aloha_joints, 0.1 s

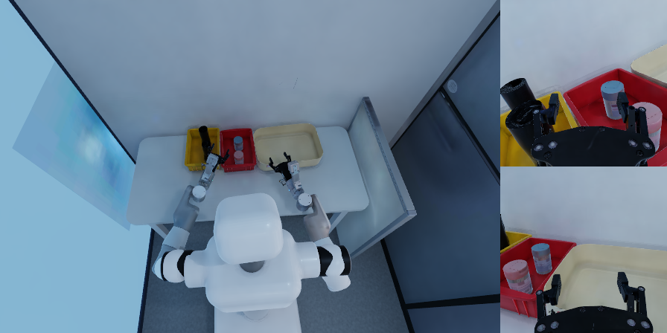R joints -2 17 -13 -101 14 2 5, 533 -137 148, 93 36 1, 36 -93 3, 70. L joints -13 23 25 -91 -12 -1 0, 587 148 158, 94 -35 3, -33 -91 -23, 70. Camera -145 1 1220, 51 0 -86, -2 -100 -2
[-0.227, 0.399, 0.435, -1.588, -0.207, -0.012, -0.001, 1.00, -0.041, 0.304, -0.224, -1.764, 0.249, 0.038, 0.087, 1.00]

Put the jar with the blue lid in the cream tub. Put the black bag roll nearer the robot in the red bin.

[-0.221, 0.398, 0.426, -1.623, -0.220, 0.045, 0.018, 1.00, -0.008, 0.289, -0.244, -1.759, 0.239, 0.099, 0.072, 1.00]
